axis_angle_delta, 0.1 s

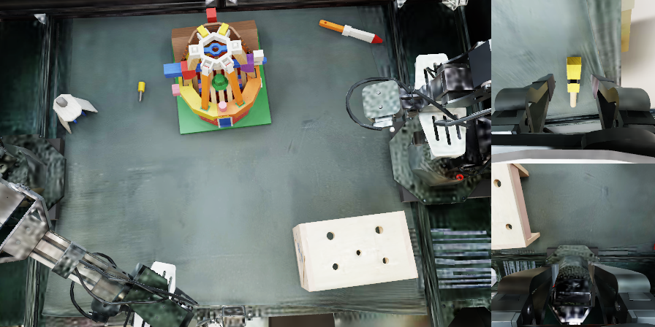R 2 -317 277, 0 0 -100, 100 0 0, 37. L -260 179 54, 13 47 -87, -97 26 0, 41. Camera -191 -26 901, 23 -2 -97, -5 -100 0

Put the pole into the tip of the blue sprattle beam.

right position: 0.0 0.0 0.0; gripper: 3.7
left position: 0.2 0.6 -1.2; gripper: 4.2
